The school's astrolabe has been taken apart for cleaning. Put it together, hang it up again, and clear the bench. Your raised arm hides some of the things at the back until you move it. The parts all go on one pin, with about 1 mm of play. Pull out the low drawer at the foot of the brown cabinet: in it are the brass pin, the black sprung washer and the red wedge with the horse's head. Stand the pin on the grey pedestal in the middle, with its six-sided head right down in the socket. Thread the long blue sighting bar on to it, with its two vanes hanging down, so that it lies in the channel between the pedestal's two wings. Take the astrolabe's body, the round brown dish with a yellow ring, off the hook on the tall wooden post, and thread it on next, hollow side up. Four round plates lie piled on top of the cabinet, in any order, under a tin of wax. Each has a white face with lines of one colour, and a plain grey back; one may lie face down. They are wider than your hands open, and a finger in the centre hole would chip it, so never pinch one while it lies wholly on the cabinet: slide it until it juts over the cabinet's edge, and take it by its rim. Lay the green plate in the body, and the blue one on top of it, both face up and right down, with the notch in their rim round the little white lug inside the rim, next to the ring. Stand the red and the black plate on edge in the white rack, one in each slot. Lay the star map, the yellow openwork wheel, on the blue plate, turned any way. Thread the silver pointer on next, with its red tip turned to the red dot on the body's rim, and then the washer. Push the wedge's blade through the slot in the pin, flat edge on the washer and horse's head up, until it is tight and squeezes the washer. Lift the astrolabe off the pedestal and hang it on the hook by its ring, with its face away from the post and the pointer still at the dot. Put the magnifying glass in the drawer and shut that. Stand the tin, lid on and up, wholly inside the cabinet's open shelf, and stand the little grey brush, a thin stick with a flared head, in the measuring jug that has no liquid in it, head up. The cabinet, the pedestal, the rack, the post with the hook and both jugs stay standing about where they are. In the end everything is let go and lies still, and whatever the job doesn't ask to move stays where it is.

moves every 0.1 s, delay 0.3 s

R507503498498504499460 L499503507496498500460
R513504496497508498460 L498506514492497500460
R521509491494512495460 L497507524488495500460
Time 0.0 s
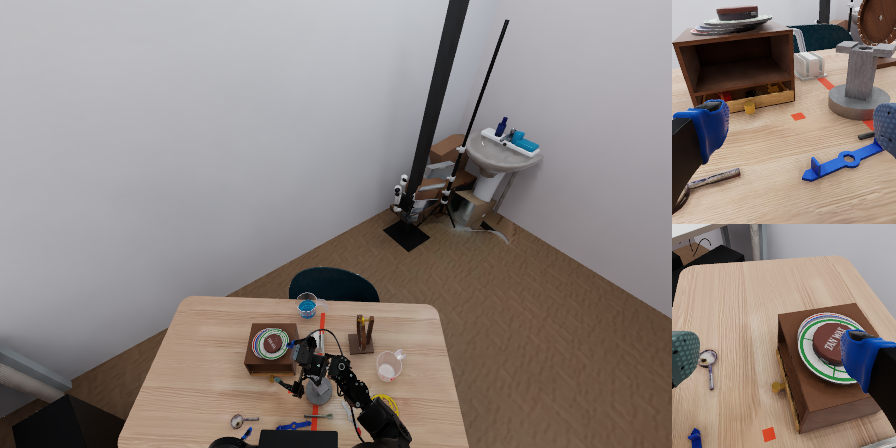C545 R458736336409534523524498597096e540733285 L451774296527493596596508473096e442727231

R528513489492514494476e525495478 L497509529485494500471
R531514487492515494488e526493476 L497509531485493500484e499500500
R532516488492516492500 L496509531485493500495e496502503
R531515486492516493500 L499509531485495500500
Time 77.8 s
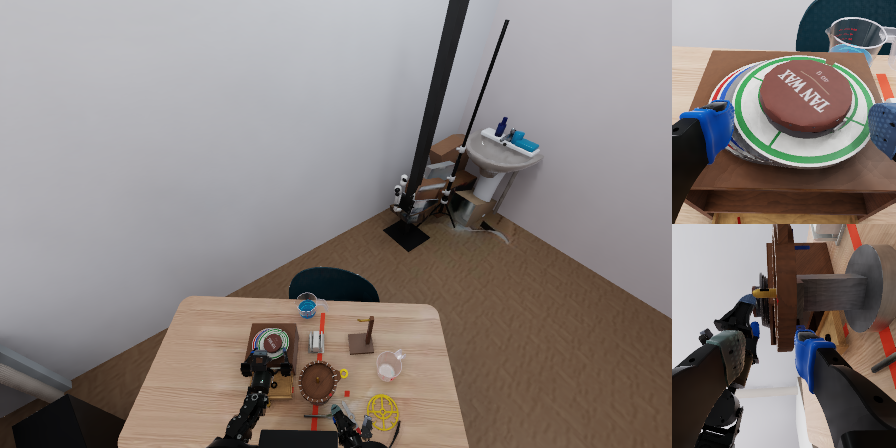C545 R500770314447508585502600492035e524730231 L446761357498530595600501502089e422733262

L502501508e507504505
L502501508e507504504
L500501507
L500500505501500499460
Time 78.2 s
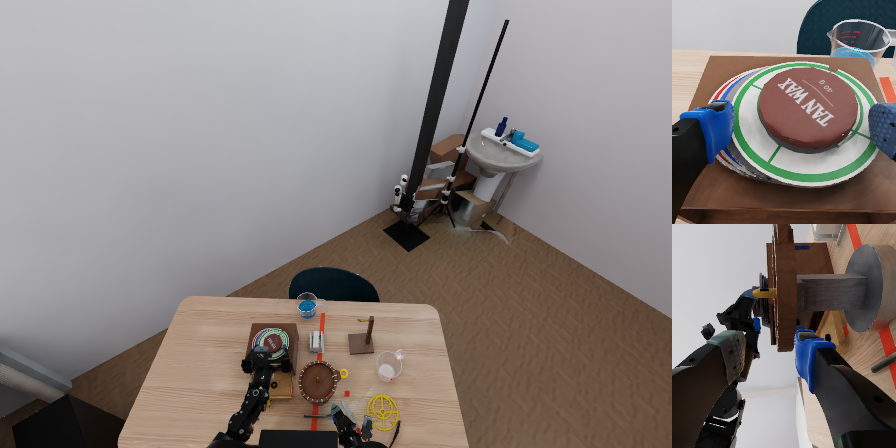C545 R500770314447508585502600492035e524730231 L446762360498530596600501502089e423733264

L500499502501500500460
L500499501500500500460
L500499500500500500460
L500499500501500500460
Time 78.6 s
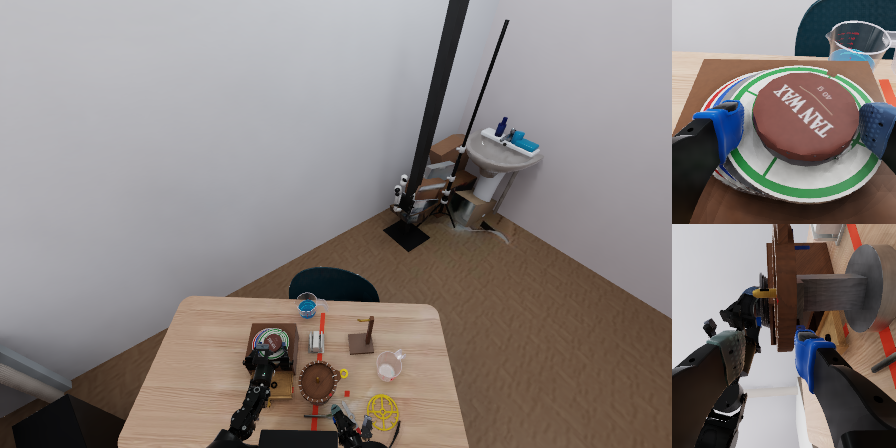C545 R500770314447508585502600492035e524730231 L447763362498529596600501501066e425734266

L500499500500500500460
hold
hold
hold
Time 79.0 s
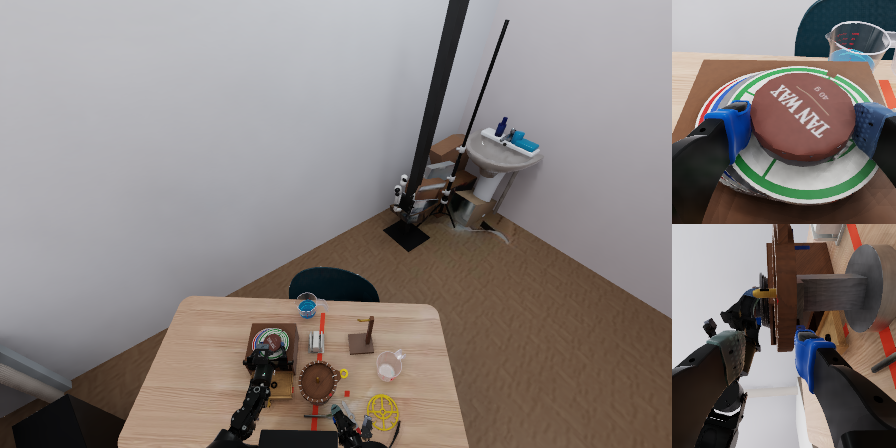C545 R500770314447508585502600492035e524730231 L447763362498530596600501501066e424734265

hold
L500494489
L500488477
L500493466
L498501461
L498505464
L498508465e501493468
L497510463e504492466
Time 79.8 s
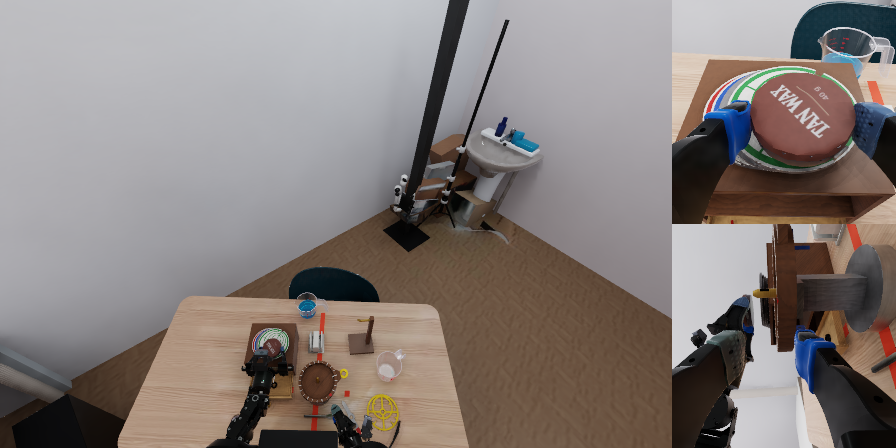C545 R500770314447508585502600492035e524730231 L448758354499528596600499501065e422732259

L498512467
L499524477
L497533486
L495533491
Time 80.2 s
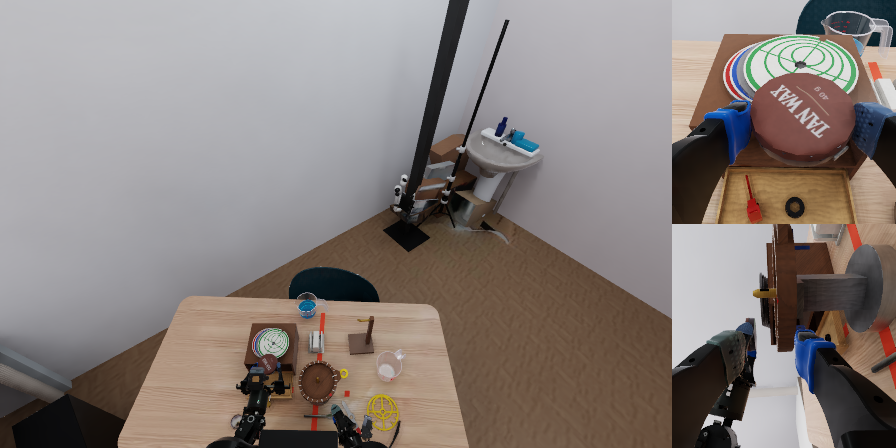C545 R500770314447508585502600492035e524730231 L447761339498529596600501502065e422730248

L496532497
L498533503
L498530505
L499519518
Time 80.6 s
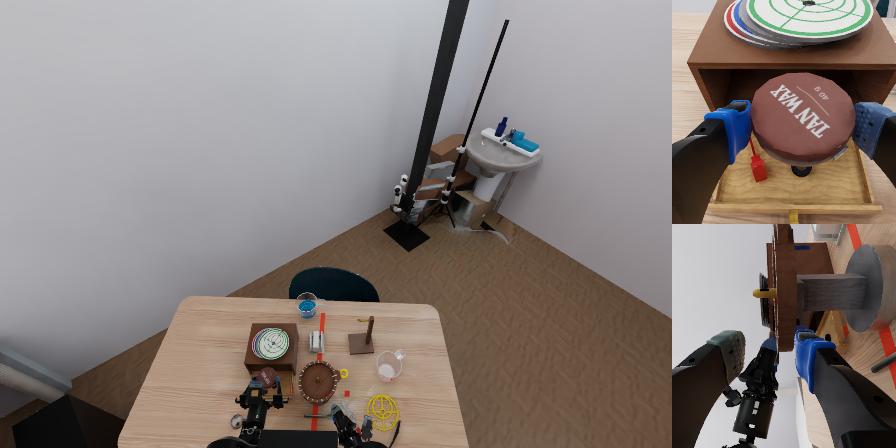C545 R500770314447508585502600492035e524730231 L445772336498530595600502501065e424730245

L500511530
L500504538
L502499537
L502497528
